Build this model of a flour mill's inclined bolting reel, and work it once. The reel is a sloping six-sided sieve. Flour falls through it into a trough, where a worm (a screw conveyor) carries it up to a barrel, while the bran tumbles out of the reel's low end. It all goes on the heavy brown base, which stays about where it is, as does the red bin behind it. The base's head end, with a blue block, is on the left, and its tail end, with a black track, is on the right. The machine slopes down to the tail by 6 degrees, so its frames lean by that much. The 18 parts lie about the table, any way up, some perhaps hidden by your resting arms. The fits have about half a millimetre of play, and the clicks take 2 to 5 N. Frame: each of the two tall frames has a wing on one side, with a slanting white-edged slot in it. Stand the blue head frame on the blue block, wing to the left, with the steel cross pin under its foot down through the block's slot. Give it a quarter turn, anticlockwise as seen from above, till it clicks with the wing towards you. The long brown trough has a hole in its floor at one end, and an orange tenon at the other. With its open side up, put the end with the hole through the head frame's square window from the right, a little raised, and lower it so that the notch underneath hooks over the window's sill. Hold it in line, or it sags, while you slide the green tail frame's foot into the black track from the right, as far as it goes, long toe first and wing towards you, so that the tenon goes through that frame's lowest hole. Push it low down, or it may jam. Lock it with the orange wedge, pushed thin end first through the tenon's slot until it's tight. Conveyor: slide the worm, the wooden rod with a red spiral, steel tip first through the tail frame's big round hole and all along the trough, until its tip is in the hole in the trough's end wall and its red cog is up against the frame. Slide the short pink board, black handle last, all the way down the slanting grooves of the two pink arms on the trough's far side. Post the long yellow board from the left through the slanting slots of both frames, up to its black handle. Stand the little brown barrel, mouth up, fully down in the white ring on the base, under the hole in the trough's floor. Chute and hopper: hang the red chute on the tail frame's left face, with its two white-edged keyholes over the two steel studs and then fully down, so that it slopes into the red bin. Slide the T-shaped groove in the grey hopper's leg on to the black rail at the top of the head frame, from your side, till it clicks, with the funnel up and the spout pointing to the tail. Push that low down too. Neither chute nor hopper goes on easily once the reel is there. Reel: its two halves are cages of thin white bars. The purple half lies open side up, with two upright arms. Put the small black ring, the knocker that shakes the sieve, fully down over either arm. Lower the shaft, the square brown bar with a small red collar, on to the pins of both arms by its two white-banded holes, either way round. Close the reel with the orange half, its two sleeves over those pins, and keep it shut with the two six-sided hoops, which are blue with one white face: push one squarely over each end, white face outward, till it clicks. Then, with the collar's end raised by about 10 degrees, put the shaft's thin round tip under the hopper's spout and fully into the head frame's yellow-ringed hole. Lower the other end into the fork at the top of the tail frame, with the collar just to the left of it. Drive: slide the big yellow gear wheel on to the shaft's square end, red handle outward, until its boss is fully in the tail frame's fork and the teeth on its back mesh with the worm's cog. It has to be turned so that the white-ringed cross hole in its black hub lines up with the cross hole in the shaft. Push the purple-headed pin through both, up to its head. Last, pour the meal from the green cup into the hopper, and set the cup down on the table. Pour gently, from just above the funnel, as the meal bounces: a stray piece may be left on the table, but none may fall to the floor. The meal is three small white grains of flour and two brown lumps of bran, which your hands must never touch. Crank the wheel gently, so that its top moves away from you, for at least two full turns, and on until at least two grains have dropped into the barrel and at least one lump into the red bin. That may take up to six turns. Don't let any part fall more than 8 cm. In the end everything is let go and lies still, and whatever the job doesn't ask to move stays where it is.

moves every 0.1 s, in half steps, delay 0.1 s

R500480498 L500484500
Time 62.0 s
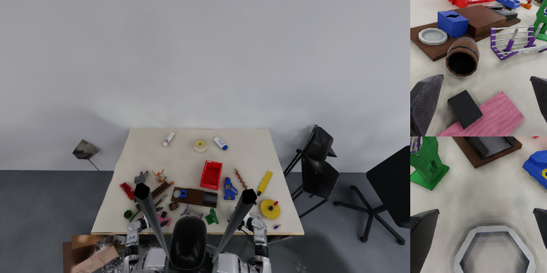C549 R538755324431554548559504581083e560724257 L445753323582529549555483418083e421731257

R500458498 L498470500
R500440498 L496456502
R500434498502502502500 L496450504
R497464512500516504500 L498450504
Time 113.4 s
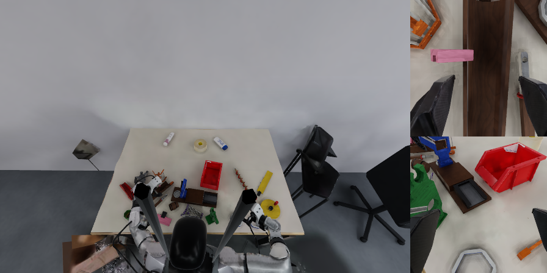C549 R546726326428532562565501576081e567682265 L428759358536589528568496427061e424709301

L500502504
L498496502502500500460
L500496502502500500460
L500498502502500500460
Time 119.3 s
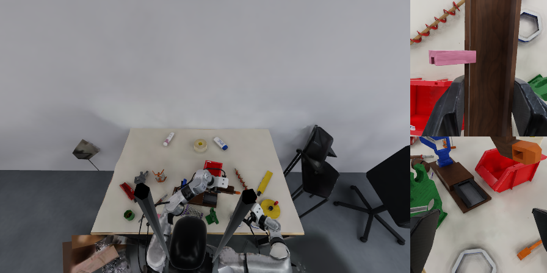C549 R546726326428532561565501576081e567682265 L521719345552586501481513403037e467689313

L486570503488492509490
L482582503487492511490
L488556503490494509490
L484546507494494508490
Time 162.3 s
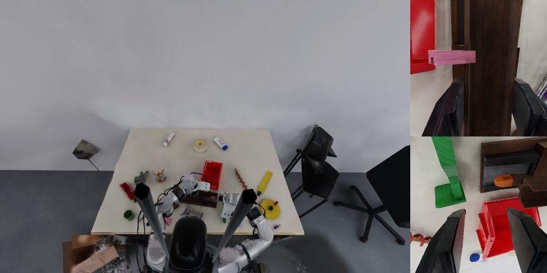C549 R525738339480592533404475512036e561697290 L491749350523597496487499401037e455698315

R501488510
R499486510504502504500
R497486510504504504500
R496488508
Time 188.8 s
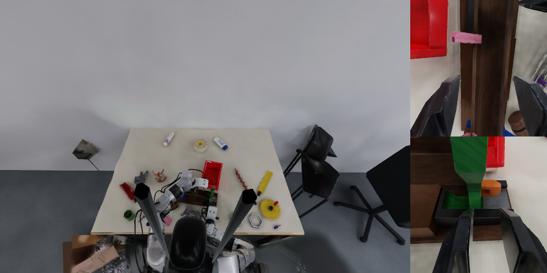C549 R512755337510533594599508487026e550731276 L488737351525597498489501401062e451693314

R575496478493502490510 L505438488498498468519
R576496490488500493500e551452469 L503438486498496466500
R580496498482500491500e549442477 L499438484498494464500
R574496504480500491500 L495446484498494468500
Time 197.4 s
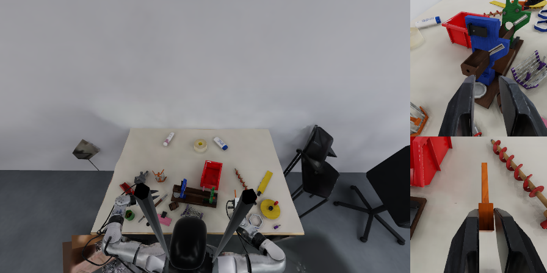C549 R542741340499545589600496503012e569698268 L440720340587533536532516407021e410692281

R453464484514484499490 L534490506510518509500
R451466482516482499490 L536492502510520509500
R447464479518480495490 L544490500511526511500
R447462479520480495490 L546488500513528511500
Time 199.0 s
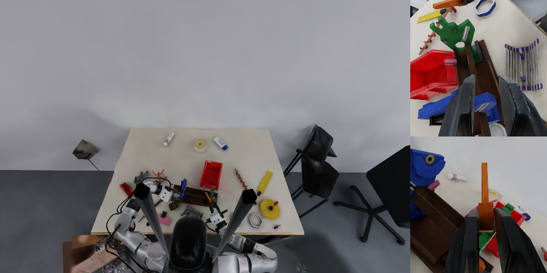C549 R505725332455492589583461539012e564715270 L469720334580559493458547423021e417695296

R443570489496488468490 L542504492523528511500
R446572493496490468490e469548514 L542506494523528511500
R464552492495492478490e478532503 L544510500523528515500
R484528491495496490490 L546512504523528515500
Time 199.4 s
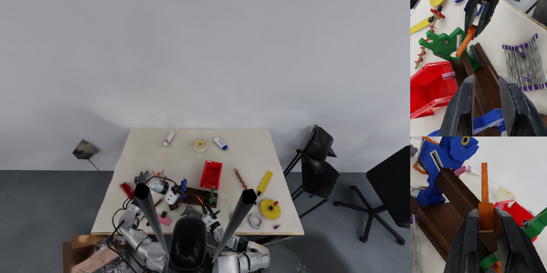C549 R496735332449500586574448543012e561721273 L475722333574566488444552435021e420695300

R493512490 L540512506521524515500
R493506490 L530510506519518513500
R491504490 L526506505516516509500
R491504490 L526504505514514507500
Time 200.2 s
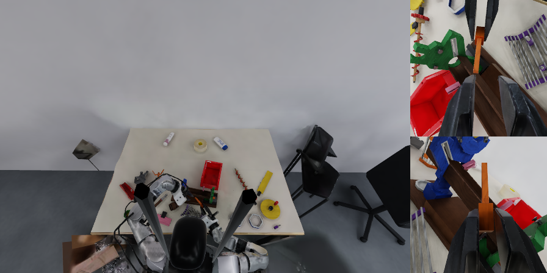C549 R496736331448502586573448545012e560723272 L483727335564575486429551451021e427696306

L518498503510510503500
L516494501508508504500
L512490499506508502500
L512490497504506500500
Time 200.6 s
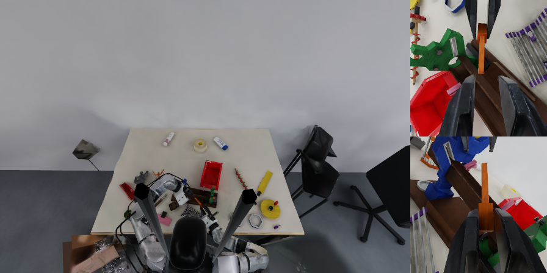C549 R495736330448502586573448545012e560723272 L484728336562577487427551454021e429696307

L512490497504506500500
L512488495506506498500
L510492497504504500500
L506494498
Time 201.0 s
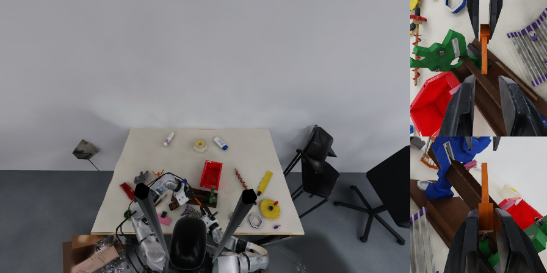C549 R495736330448502586573448545012e560723272 L484727336562577487427552456021e429696307

L504496500
hold
hold
hold
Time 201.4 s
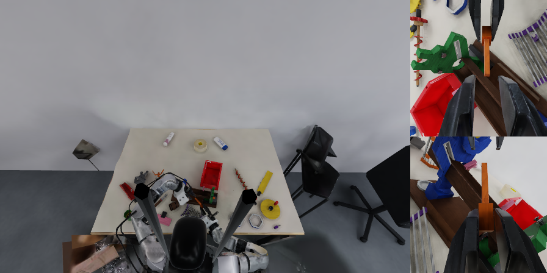C549 R495736330448502586573448545012e560723272 L485726336562577487426552456021e429696307

L510514495504498502500
L520524493506496504500
L520528491506496504500
L516530495
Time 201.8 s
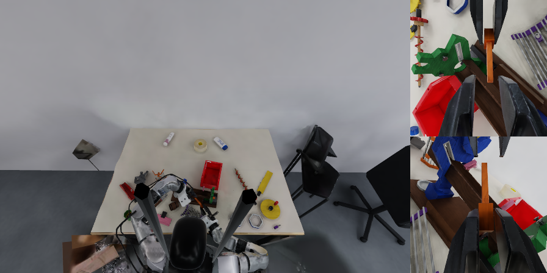C549 R496736330448502586573448545012e560723272 L488728335561578490426552457021e429696307

L512528497
L510524497
L510522497
L506516498
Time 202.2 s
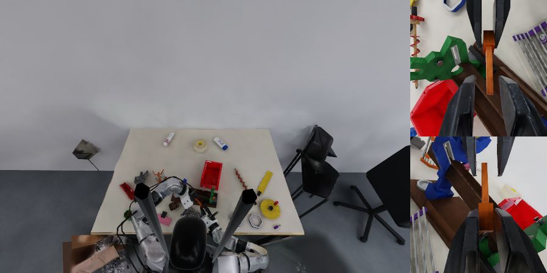C549 R496736330448502586573448545012e560723272 L490732335561579491426552457021e430697308

L506516498
L506518498
L510520495
L506514498
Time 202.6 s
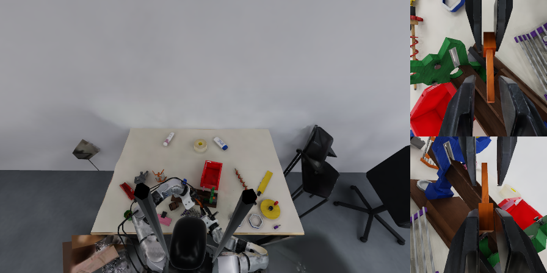C549 R496736330448502586573448545012e560723272 L491734334561579491426552457021e430698308

L502508498
L498506498498500500478
L498506500498500500478
L498506500498500500490
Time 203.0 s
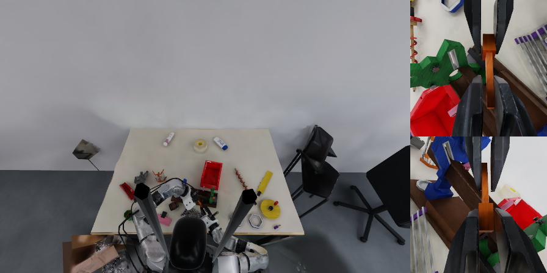C549 R496736331449502586573448544012e560723272 L492734334560579491426552457005e431698308

L500504498498500500495
L500504498498500500495
L500504498498500500495
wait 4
R498498500502500500514
R498498500502500500510
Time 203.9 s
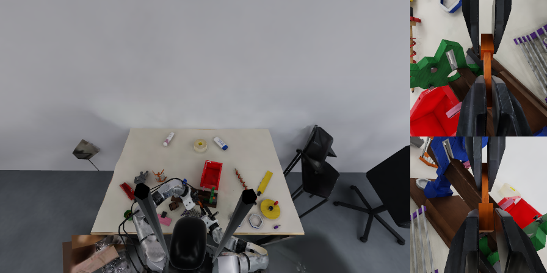C549 R496737330448502586572448545013e560723272 L492735334560579490426551457005e431698308

R500498502502500500508
R504500504 L500496502
R504502502 L500496502
R504502502 L500496502
R504502502 L500496502
R502502502 L500496502
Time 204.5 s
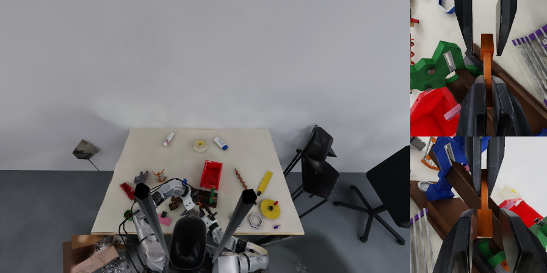C549 R495736330448501585573448545021e560723272 L492735334560579489425551457005e431699308

L500496502
hold
hold
hold
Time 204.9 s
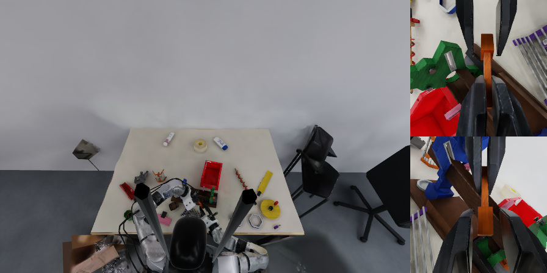C549 R496736330448502586572448545021e560723272 L492735334561579490426551457005e431698308

L520476509505496490495
L541456518509492482495
L547450520511492477495
R507506480 L559436523514492467495
R512508457494494500500 L573420526520492457495
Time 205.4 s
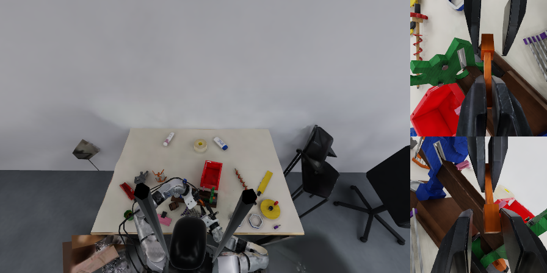C549 R498734332452498588574445539023e561722272 L495732336564577494429555455005e432698309

R504512456492492500500 L565426527520492461495
R499518450486490503500 L562416533524488455495
R501522440482488503500 L562406543527482447495
R524522455466492506514 L566398547531478440494
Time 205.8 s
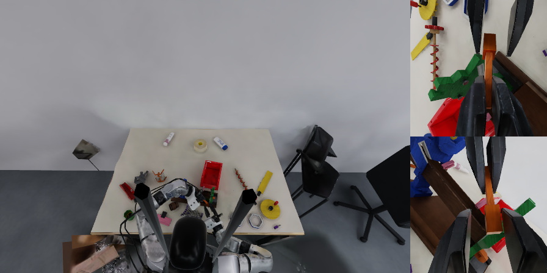C549 R505731329456493590575443533025e564717269 L502729333571570494433564462007e433699310

R537522476452496508507 L559392555533474438493
R527528487454496508500 L543400556527474449491
R526534491448496507494 L532404546528480451491
R526538493440494503500 L530402539531484446491
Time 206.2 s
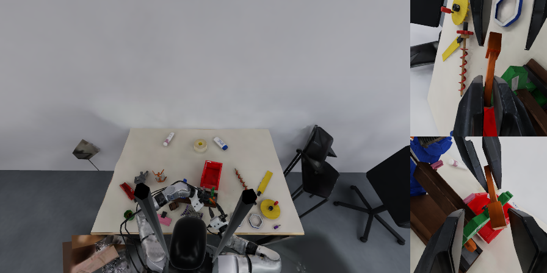C549 R511727329456500590579452539037e568706267 L509724336582557503447578466009e432700309

R520546491432488497500 L507420516534498452491
R511556489432484495500 L480438491534512464491
R507568486436484495507 L463460474529518474491
R517576487441490491500 L458480466519520481492
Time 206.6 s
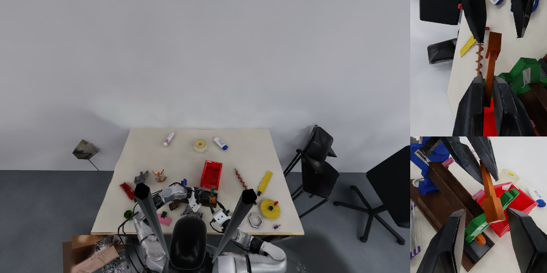C549 R511730328446528579572467561034e569695268 L505719337590542511461589477005e428702306

R514550493458494496500 L462512456512522495495e473516475
R508508500470488504500 L472536469502514506495e485520485
R512502495466484506500 L489514487502506502495
R518482491467480514500 L498504494
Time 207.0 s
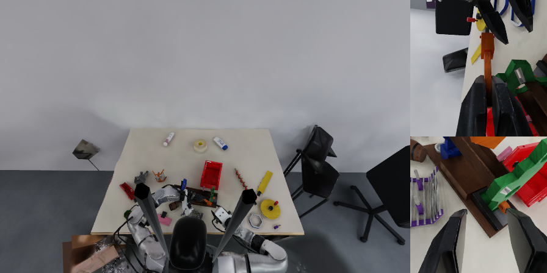C549 R513737326441547565566483573033e568690268 L500719332592539504462591484005e424703303

R517464487469480520500 L498506496
R521440487477480523500 L498508496
R517430487481482527500 L500508496
R516438493489488523500 L500506496
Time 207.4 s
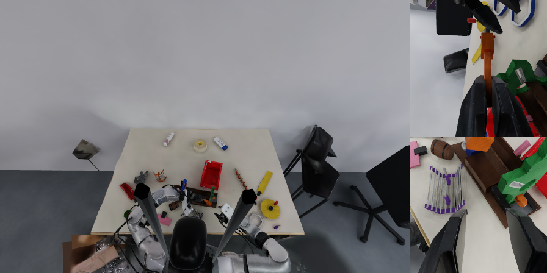C549 R515730321427550546555504583033e566681266 L500720332592539504462591484005e424703303

R512446501489494525500
R510454507487498523500
R511458511487502523500
R511468513491502514500
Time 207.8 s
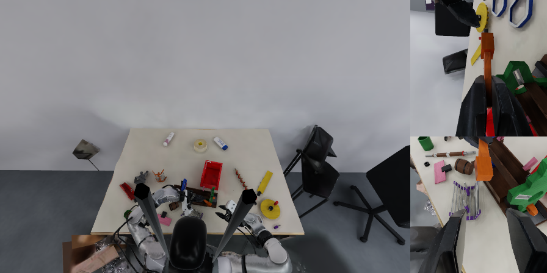C549 R516722320418543538549519585033e565677265 L500720332592539504461591484005e424703303

R503478516491502510500
R497486518490502507500
R493490518488502507500
R493490520490504507500
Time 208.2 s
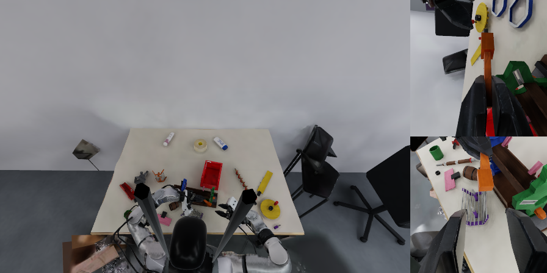C549 R514721321415541534547528584033e566680266 L500720332592539504462591485005e424703303

R493490520490504507500
R495490520490504505500
R501492516494504502500
R505494514
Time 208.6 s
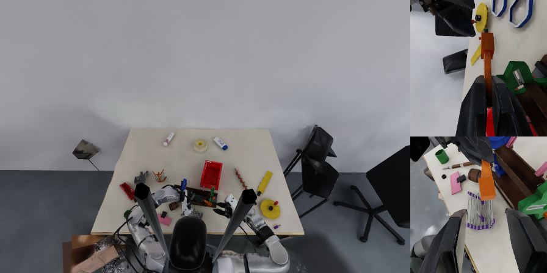C549 R512720322414541530545535582033e567684268 L500720332592539504462591485005e424704303

R507492512
R507490512502506502500
R507490512504504502500
R507490512504504502500
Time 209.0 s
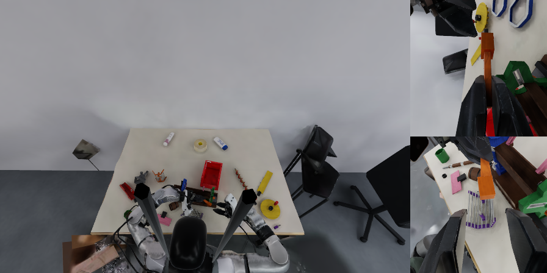C549 R513720322414541531546535582033e567685268 L500720332592539504462591484005e424704303

R505492510
R502494506
R500496502
hold
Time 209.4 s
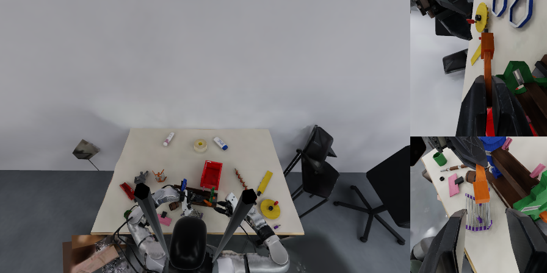C549 R513719324414540532547534581033e567684268 L500720332592539504462591484005e424704303

hold
hold
R484506501510510499500
R474512503520516497500
R472510501518514499500
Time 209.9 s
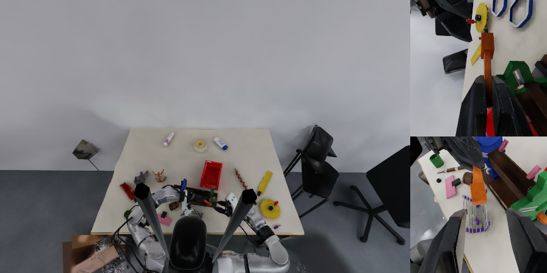C549 R512720324417539539551530580033e567685268 L500720332592539504462591484005e424704303

R476508505512508499500
R480510507506504500500
R480514505
R484514505
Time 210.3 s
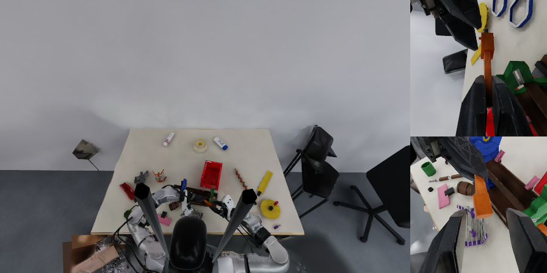C549 R508721326418535544554526580033e568687268 L500720332592539504462591484005e424704303

R490512503
R490512503
R490512503
R486512505
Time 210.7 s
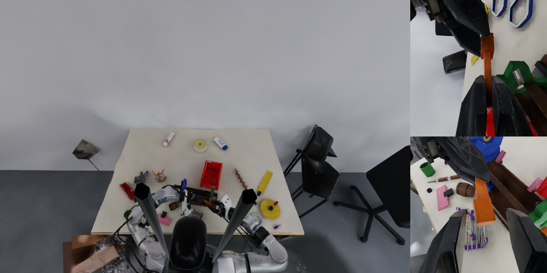C549 R505722327417535544554526580033e568690270 L500720332592539504462591484005e424703303

R492512502
R498510500
R502508500500500496490
R500506500
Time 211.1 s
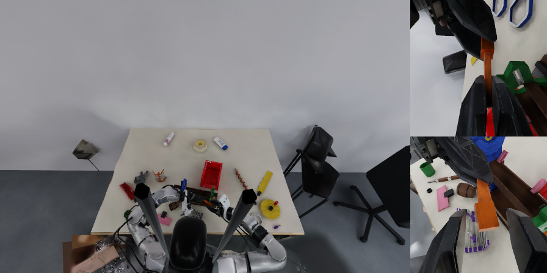C549 R504722327417536544554526580029e568692271 L500720332592539504462591484005e424704303

R500506498500500496471
R500504498500500498476
R500504498500500498482
R502504500500500498482
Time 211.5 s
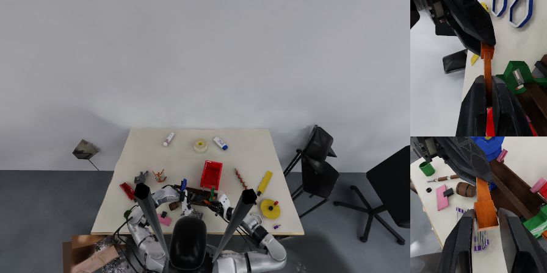C549 R504723327418536544554526580019e568692271 L500720332592539504462591484005e424704303

R502502500500500498482
hold
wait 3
L500500500502500500514
L500500500500500500510
